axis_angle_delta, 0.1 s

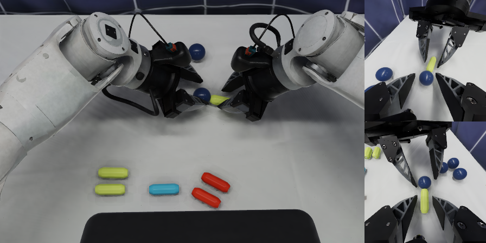R 485 -65 27, 11 60 -79, 98 -18 0, 33. L 495 -8 34, 12 -68 -72, -99 -17 0, 47. Camera 4 3 854, 46 2 -89, 1 -100 -2

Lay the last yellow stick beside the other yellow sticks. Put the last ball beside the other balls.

right position: 0.0 0.3 -0.7; rotation: -0.07 -0.08 -0.99 0.1; gripper: 3.3
left position: -0.2 -0.2 -0.8; rotation: 0.43 0.87 0.25 0.4
